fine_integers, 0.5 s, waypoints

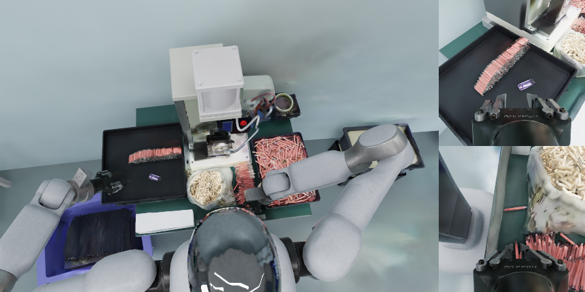R 228 -94 11, -4 34 -94, 99 11 0, 13. L 371 353 167, 39 -47 -79, -76 -65 0, 39. Camera -6 12 1288, 38 -3 -92, -11 -99 -2
22822,-9426,1125,-19108,-21278,-3399,1342,37089,35328,16658,24892,-11476,8461,3876

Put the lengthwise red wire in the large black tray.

22746,-9483,1002,-19153,-21333,-3336,0,37094,35336,16651,24885,-11464,8452,4036
